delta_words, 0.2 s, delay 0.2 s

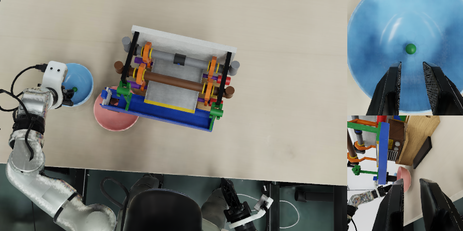R 127 838 48, -35 12 93, 24 97 -3, 17. L -301 884 308, 13 88 45, 97 -1 -25, 24. Camera 940, 0 97 26, 100 0 0

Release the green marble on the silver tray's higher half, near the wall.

R right 0 open 1 L right 3 down 16 away 8 tipaway 0 open 1
